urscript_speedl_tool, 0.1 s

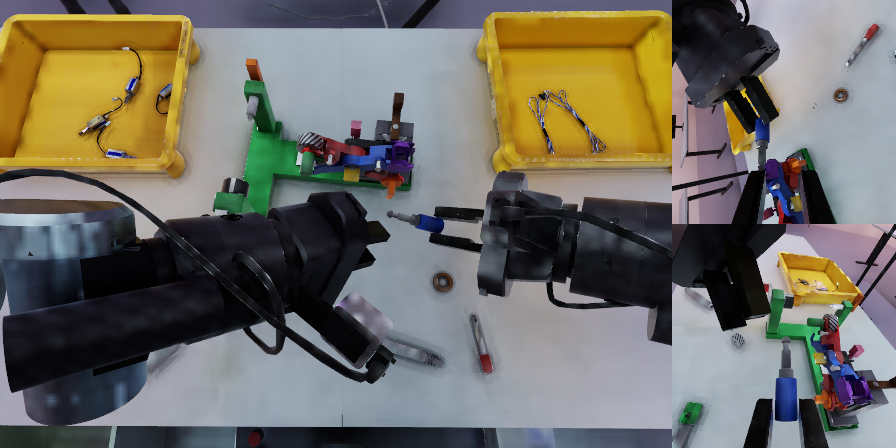R 113 387 114, -83 48 28, 21 -20 96, 16. L 35 366 89, 78 56 28, -36 76 -53, 22. Camera 602, 0 96 29, 100 0 0

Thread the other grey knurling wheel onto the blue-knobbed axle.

speedl(in_tool([0.000, 0.000, 0.000, 0.00, 0.00, 0.00]), a=5) # right
rq_move(255) # right
speedl(in_tool([-0.007, 0.044, 0.025, -0.23, -0.04, -0.08]), a=5) # left
rq_move(126) # left
